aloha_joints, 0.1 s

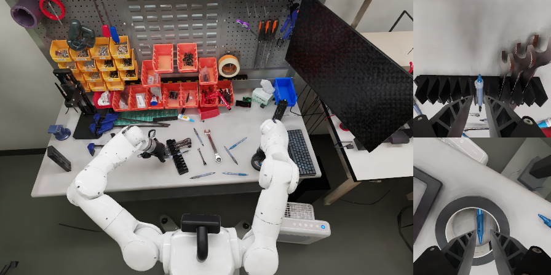R joints 43 -81 -95 -72 -67 -39 -51, 498 -285 49, -2 -2 -100, -60 80 0, 18. L joints -45 -43 65 -86 100 -19 47, 501 219 62, 22 -42 -88, 89 46 0, 15. Camera -103 -26 1216, 53 3 -85, 6 -100 0
[-0.782, -0.750, 1.137, -1.494, 1.753, -0.339, 0.817, 0.18, 0.759, -1.414, -1.660, -1.255, -1.178, -0.674, -0.891, 0.21]

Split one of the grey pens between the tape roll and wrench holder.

[-0.825, -0.763, 1.134, -1.475, 1.753, -0.365, 0.866, 0.17, 0.823, -1.417, -1.624, -1.353, -1.081, -0.657, -0.776, 0.28]
